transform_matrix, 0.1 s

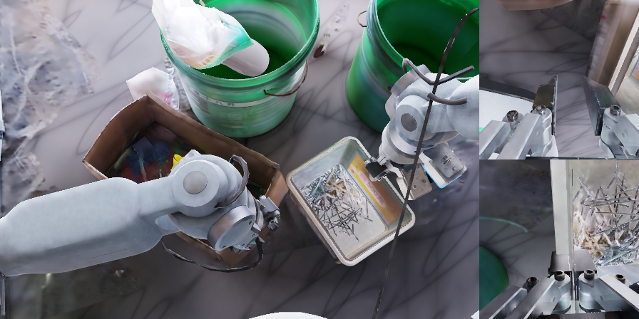R 319 -338 226, -2 6 -100, -32 95 7, 2. L 247 -108 316, -5 -28 -96, 45 -86 23, 24. Camera 103 -26 1188, 31 -7 -95, -24 -97 0
right matrix: -0.947 -0.320 -0.023 0.319 -0.321 0.945 0.061 -0.338 0.003 0.066 -0.998 0.226; gripper: 0.002
left matrix: 0.892 0.450 -0.050 0.247 0.419 -0.863 -0.284 -0.108 -0.170 0.232 -0.958 0.316; gripper: 0.024

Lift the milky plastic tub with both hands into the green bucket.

right matrix: -0.975 -0.222 -0.018 0.311 -0.223 0.973 0.063 -0.347 0.004 0.065 -0.998 0.229; gripper: 0.000
left matrix: 0.891 0.452 -0.049 0.243 0.421 -0.861 -0.285 -0.073 -0.171 0.233 -0.957 0.322
